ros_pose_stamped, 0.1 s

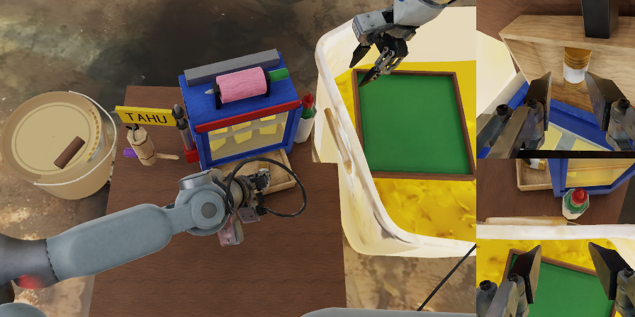R 583 -139 281, -10 29 -95, 95 31 -1, 46. L 453 33 47, 52 -40 -75, -5 87 -49, 31. Camera 94 79 969, 40 1 -92, 4 -100 0
right_pose: {position: {x: 0.5829, y: -0.1389, z: 0.2808}, orientation: {x: -0.579, y: -0.801, z: -0.087, w: 0.128}}
right_gripper: {position: 0.0463}
left_pose: {position: {x: 0.4530, y: 0.0333, z: 0.0471}, orientation: {x: -0.092, y: 0.932, z: -0.238, w: 0.257}}
left_gripper: {position: 0.0306}

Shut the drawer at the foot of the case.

right_pose: {position: {x: 0.5830, y: -0.1387, z: 0.2807}, orientation: {x: -0.579, y: -0.801, z: -0.088, w: 0.127}}
right_gripper: {position: 0.0471}
left_pose: {position: {x: 0.4372, y: 0.0323, z: 0.0711}, orientation: {x: -0.083, y: 0.925, z: -0.235, w: 0.288}}
left_gripper: {position: 0.0004}
